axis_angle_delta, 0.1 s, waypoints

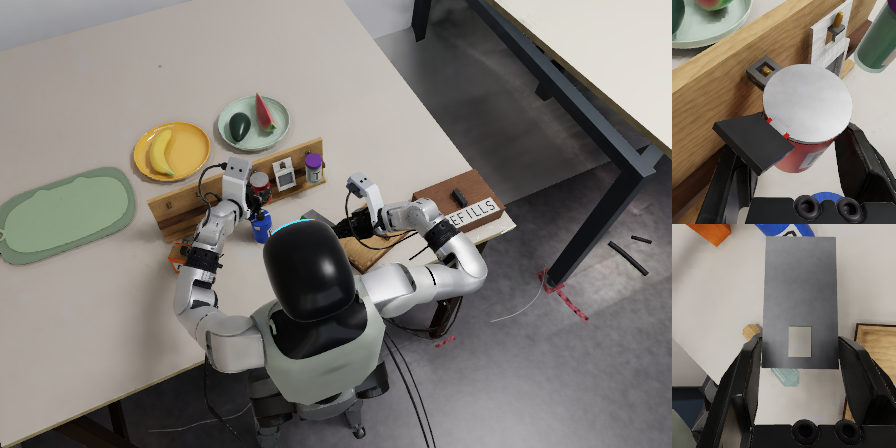R 244 -135 101, 44 72 -54, 50 -69 -52, 46. L 408 -18 112, 61 -65 -46, -72 -69 1, 42. Camera -331 101 1104, 49 -21 -84, -38 -93 1

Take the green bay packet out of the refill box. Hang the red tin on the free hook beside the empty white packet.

right position: 0.0 -0.1 0.0; rotation: 0.89 -0.18 0.42 0.5; gripper: 0.0
left position: -0.2 0.0 -0.6; rotation: 0.38 0.92 0.08 0.9; gripper: 0.0
